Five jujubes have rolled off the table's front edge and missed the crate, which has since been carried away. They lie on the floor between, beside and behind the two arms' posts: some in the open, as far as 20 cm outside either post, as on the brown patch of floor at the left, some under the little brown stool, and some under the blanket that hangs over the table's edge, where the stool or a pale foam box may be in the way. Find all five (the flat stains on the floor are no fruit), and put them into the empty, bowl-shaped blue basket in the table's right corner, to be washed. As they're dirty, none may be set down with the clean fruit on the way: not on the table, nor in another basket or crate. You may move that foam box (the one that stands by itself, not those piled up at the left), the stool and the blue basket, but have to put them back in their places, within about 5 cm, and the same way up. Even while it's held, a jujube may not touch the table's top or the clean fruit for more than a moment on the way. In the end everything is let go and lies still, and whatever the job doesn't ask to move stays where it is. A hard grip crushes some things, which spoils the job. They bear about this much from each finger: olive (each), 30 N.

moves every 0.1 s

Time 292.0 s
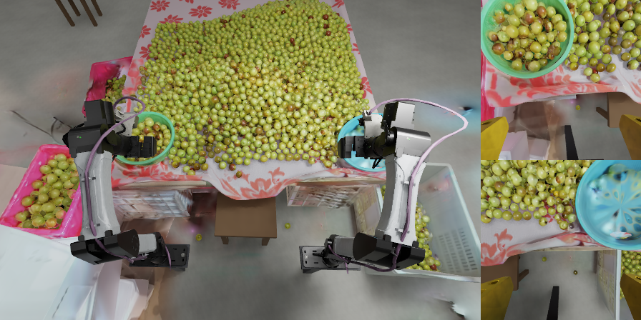C561 R596675356501587549600498502094 L423675358501588548600500498094

R494507498496498500464
R487513495493496499464
R470532488482491497480
R456548481473487496500
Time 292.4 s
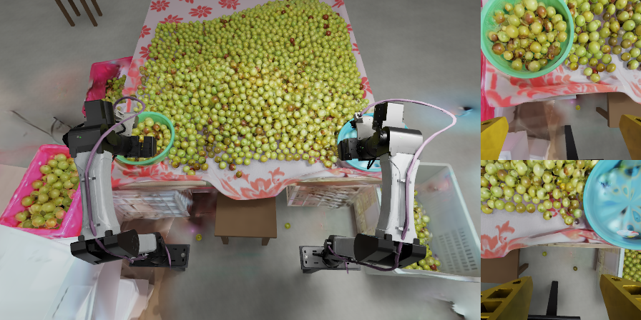C561 R589680355499591542599497510058 L423675358501588548600500498094

R446561473466483491500
R446566467463481487500
R447565463465478481500
R450562461469477477500
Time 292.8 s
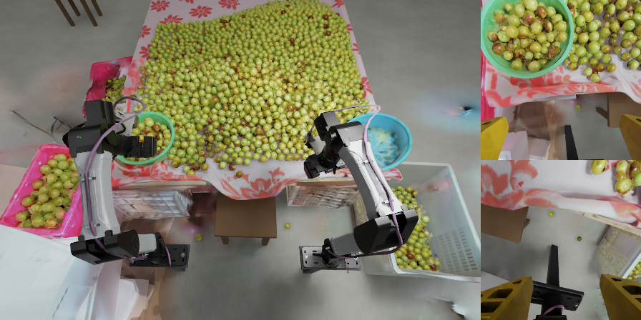C561 R568701346504600506591494540058 L423675358501588548600500498094

R452560461476475474500
R453558462481473473500
R454556464489472474500
R453556468496471476500
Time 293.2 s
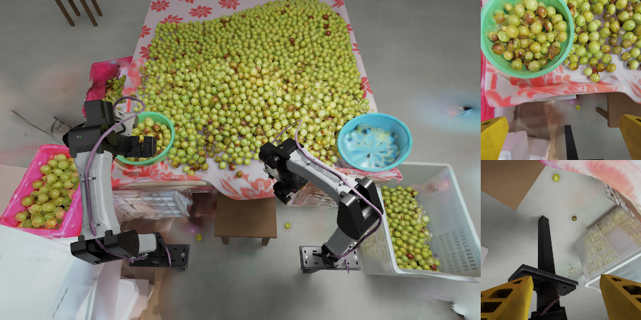C561 R550721332531595492568484572058 L423675358501588548600500498094

R452557469505470479500
R451557471510469482500
R449558473516469487500
R448558475520470492500
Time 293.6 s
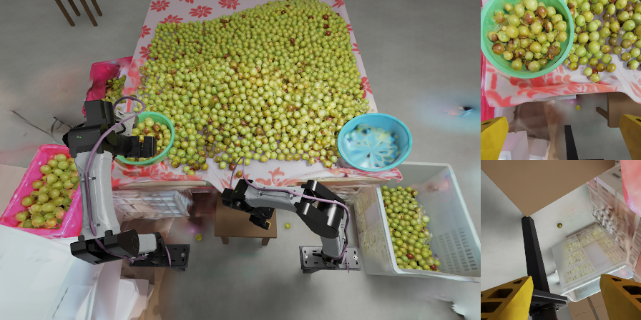C561 R533741319547587513532470590058 L423675358501588548600500498094

R447558475524471498500
R445559475527472502500
R443559476529474508500
R441559476530476513500
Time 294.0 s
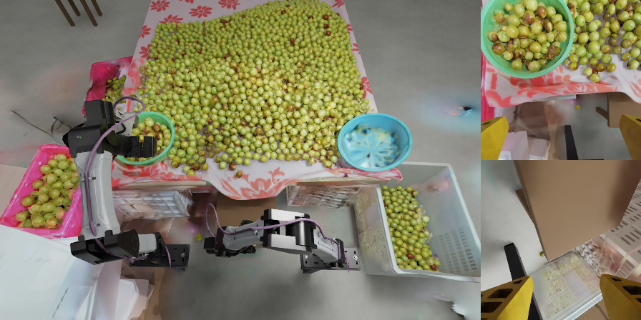C561 R519760308538582543504452588058 L423675358501588548600500498094

R435557479529480521500
R429556480528483527500
R426557484523490534500
R425558487519495539500
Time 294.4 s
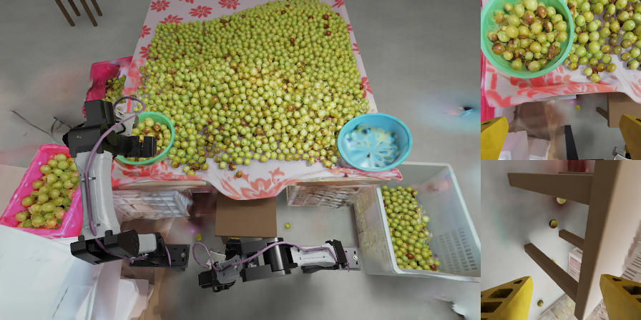C561 R498784297507573568499432573058 L423675358501588548600500498094

R425559495512503543500
R424559502506509547500
R425559514498515549500
R427558524492518550500
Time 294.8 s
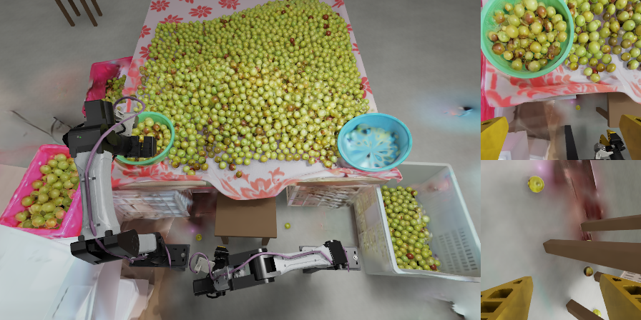C561 R480804295484569570527435571058 L423675358501588548600500498094

R432556539485520551500
R435555546479521551500
R447547544477516546500
R454539538477512542500
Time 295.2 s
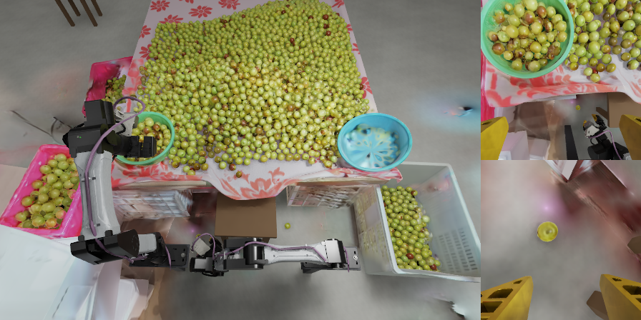C561 R462824309467569564565467568058 L423675358501588548600500498094

R465523523483506532500
R471513512487503525500
R479503503492500516500
R484499498495500511500
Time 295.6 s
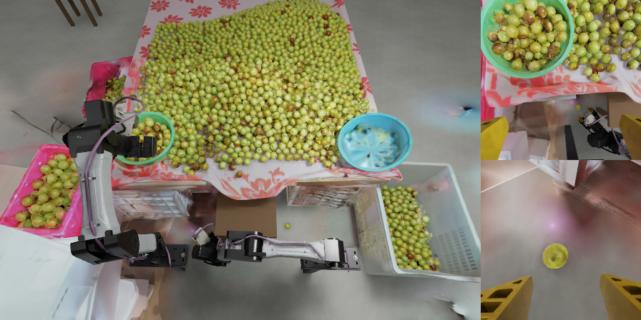C561 R455830316454569556574495567058 L423675358501588548600500498094

R490499498498500507500
R493500498499500505500
R495501500499500504500
R497502500499501503500
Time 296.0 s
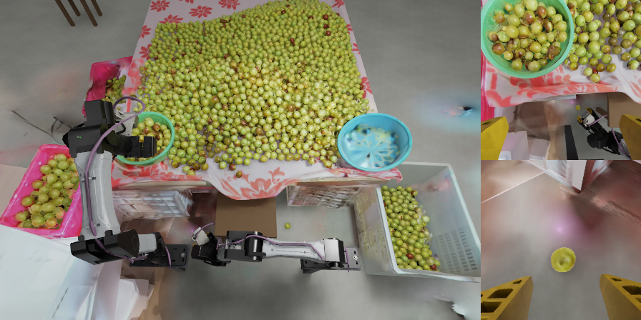C561 R454829316452568555574498567058 L423675358501588548600500498094

R498502500
R500503499
R501502500
hold
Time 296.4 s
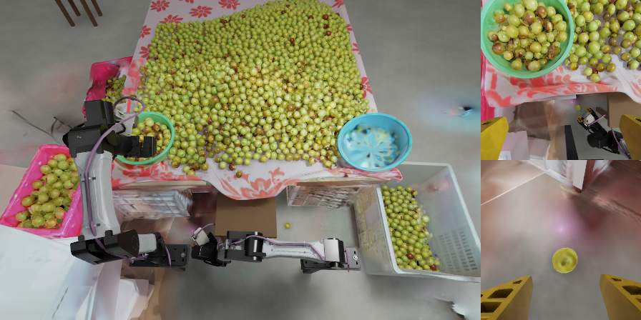C561 R453830316451568555575500567058 L423675358501588548600500498094

hold
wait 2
R498504503
R496509505
R494517508
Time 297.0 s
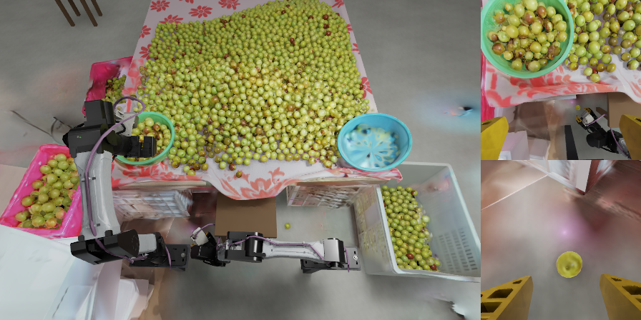C561 R452830316450567555575502566058 L423675358501588548600500498094

R496525510
R498528513500499496500
R501528514500499494500
R503523511500499494500
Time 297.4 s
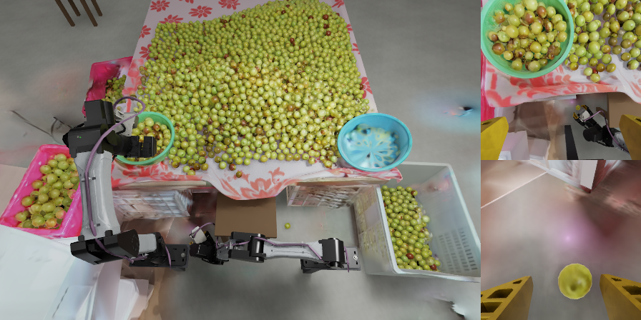C561 R447838320448565555575504566058 L423675358501588548600500498094

R502517508500498494500
R503512504500498494500
R503509503500498494500
R504506503500499495495
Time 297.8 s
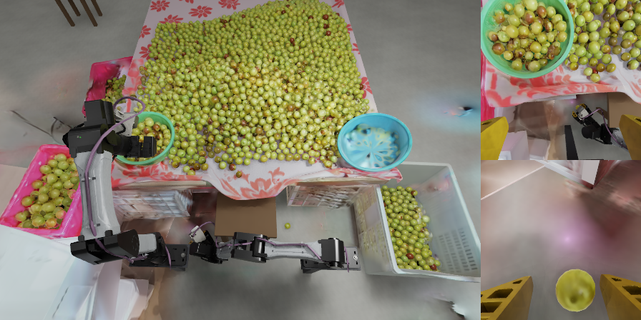C561 R447840321448566555575503566057 L423675358501588548600500498094

R505505503501499495495
R506505503501499495494
R506505503501499496494
R506505503500499496494
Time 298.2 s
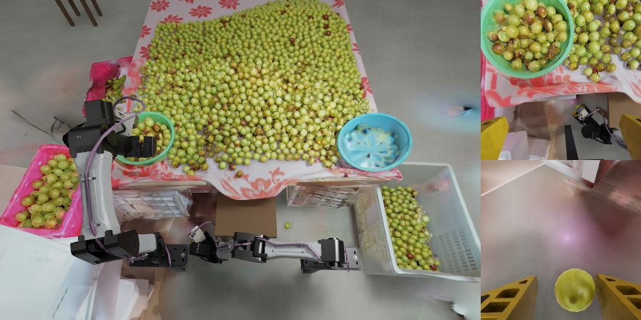C561 R447841321449566555575502567049 L423675358501588548600500498094

R505503502500500497494
R504503501500500498494
R502502500500500499494
R501501499500499499494
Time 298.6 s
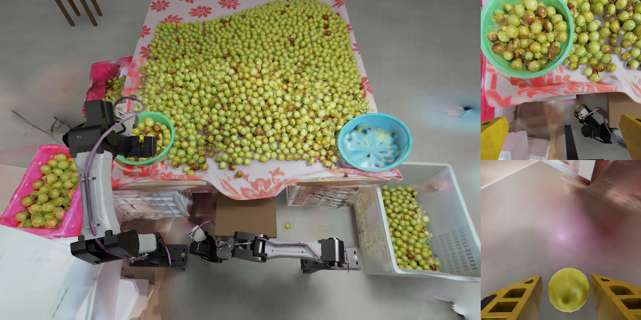C561 R448842321450567555574500567040 L423675358501588548600500498094

R501500499500500499494
R500500499500500500494
R500500500500500500494
R500500500500500500494
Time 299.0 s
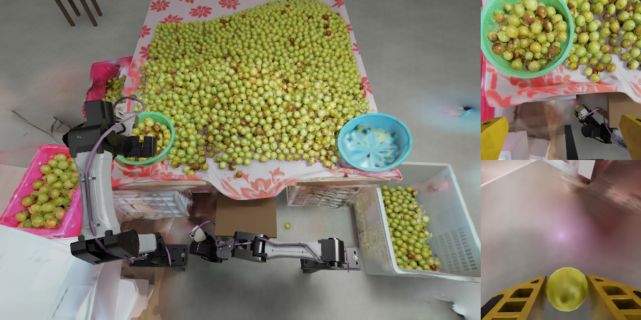C561 R448842321451567555574500567032 L423675358501588548600500498094

R500500500500500500494
R500500500500500500494
R500500500500500500495
R500500500500500500507
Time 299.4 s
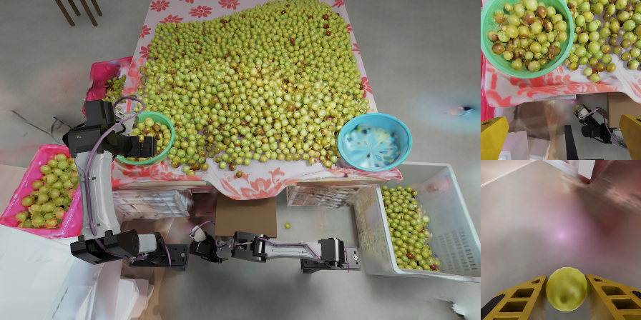C561 R448842321451567555574500567032 L423675358501588548600500498094

hold
hold
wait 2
R501497498
R502494495
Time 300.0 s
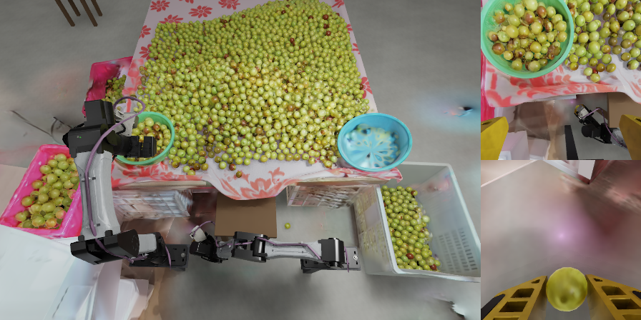C561 R448842321451567555574500567032 L423675358501588548600500498094

R508483486501500498500
R514472479502500494500
R523454466505500488500
R522436456509500486500
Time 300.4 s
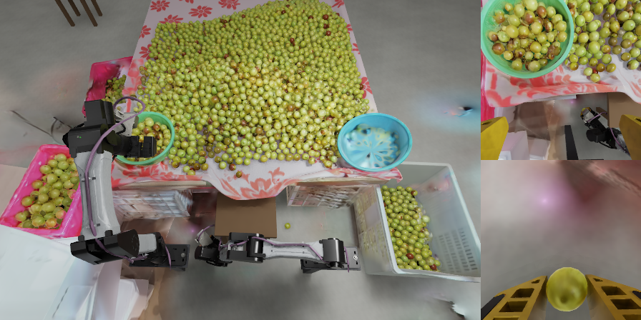C561 R459841317458572555573491568032 L423675358501588548600500498094

R523421454512500484500
R524413458513501484500
R537414470511503482500
R553420479510505479500
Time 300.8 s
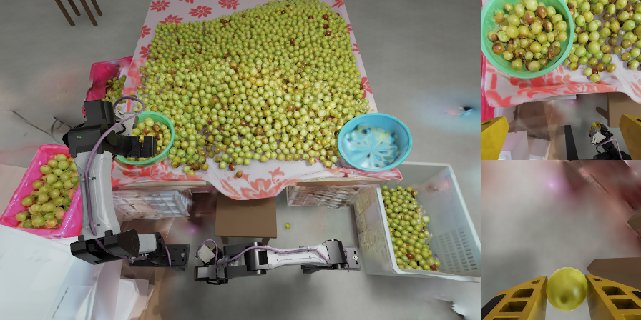C561 R472818298472575559564468570032 L423675358501588548600500498094

R567426489506509477500
R573428495503512476500
R576427503498518478500
R577426506494522479500
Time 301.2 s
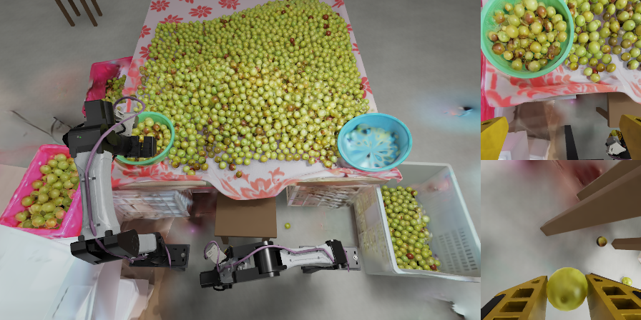C561 R492798296496579562562453564032 L423675358501588548600500498094

R580428510491529481500
R584430515489535481500
R587433519489541482500 L505506497497504502466
R590433519490545482500 L511512494493508503466
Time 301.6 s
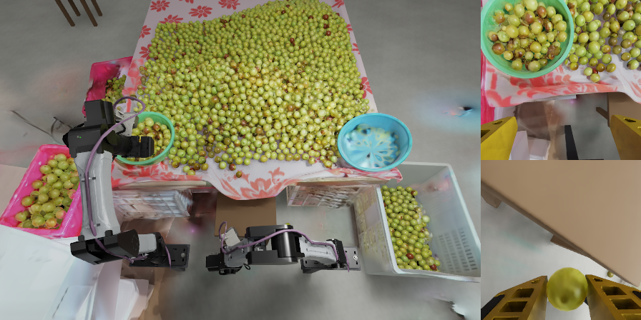C561 R510781302522583551571451550032 L423675358501588548600500498079

R591433518492548483500 L524530486483519507482
R591432517493550483500 L536545478474530511500
R592432516496552483500 L544559469467540515500
R591432515497553483500 L545563463464546517500
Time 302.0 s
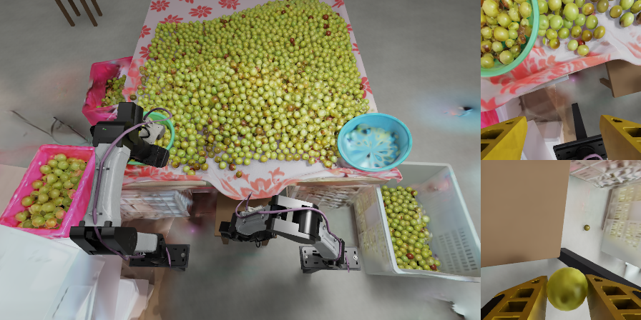C561 R536762313554582521583444508032 L437689353504597525594505465061

R591432513499552482500 L542560459464549519500
R590432512499551482500 L539557458465551519500
R590433512500549482500 L537555458467553519500
R590434512499547482500 L535553457469555519500
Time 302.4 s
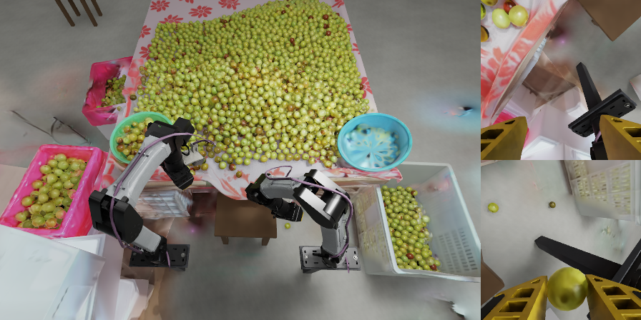C561 R560747324563576486568437462032 L453708343490599491560499420061

R589436512499543484500 L535552457472556518500
R588438514500539485500 L534552458474557517500
R585441521504534488500 L535553461478558516500
R584443524506531490500 L537555463481559515500
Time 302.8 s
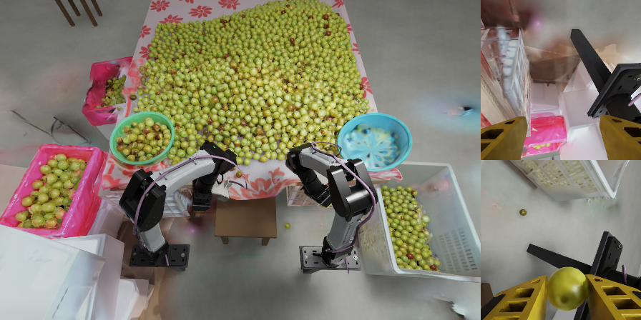C561 R586734335554573459536436432032 L468727329464591481504481402061

R581448530510527492500 L539556464486560513500
R578453534512524494500 L539558464489561512500
R571462543515518496500 L539559465493561510500
R565473550516515497500 L540560467495560509500
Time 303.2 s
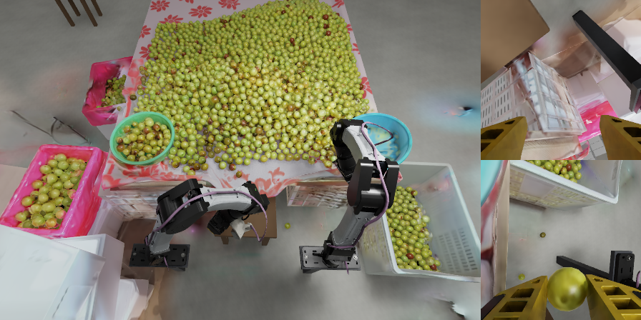C561 R612722352542582461508454412032 L483746316448585502446469421061

R553487559518510500500 L541561469499559507500
R545496569522507502500 L542561471502558506500
R533508576526504507500 L545562473506555503500
R525517580529503511500 L548562475508553501500
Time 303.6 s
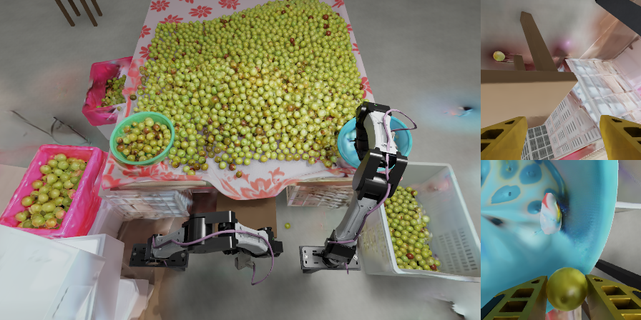C561 R627722375537591479499478403032 L496767303455583535412467465061

R514532569525501512500 L552565482510546498500
R507542559521500512500 L554566487512541495500
R501542540514499509500 L556568498512531491500
R499538528510498506500 L557567505511524488500
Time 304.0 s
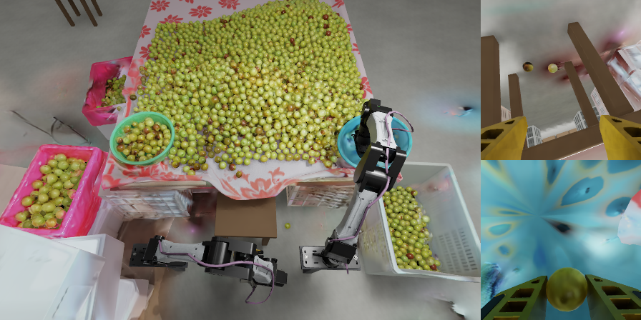C561 R630735391527596496499496400032 L512790297480581556403475501061

R499527515506499503500 L559564518508515484500
R500518508503499501500 L560560526505508481500
R500509504502500500519 L552548531502502482500
R500504502501500500519 L543539532500499484500
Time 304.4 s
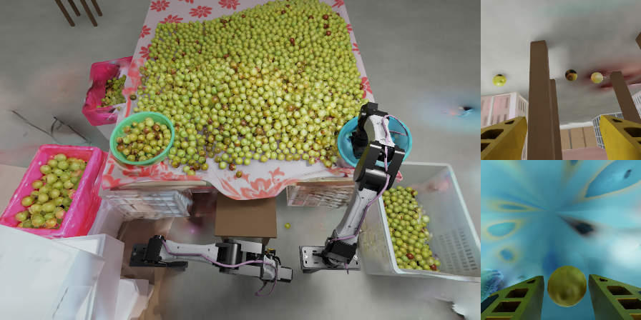C561 R630740394525597500500500400038 L527808303498581559401492507061

R500503499500500501511 L528525524500499490500
R499502498 L518517515500500494500
R499502497 L507511507
R499502496 L499508504
